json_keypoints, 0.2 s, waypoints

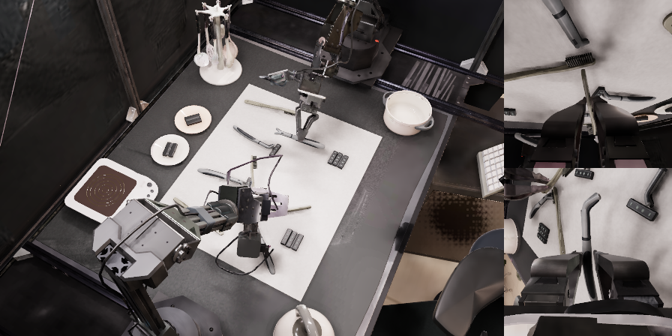R -9 -83 88, -5 72 -69, 35 -63 -69, 10. L 18 98 50, 27 -54 -80, 91 42 3, 3. Camera -244 589 989, 27 -49 -83, -88 -48 0
{"right": {"points": [-2.4, -169.9, 170.2, -14.2, -73.6, 98.0, -3.7, -92.6, 77.2]}, "left": {"points": [-14.9, 162.3, 146.0, 27.9, 102.5, 50.6, 7.3, 93.0, 50.0]}}

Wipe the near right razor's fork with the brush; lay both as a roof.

{"right": {"points": [-15.7, -182.3, 176.7, -21.3, -94.4, 94.6, -13.1, -107.8, 82.1]}, "left": {"points": [-51.4, 151.5, 146.1, -6.7, 99.2, 47.2, -24.3, 89.8, 46.2]}}
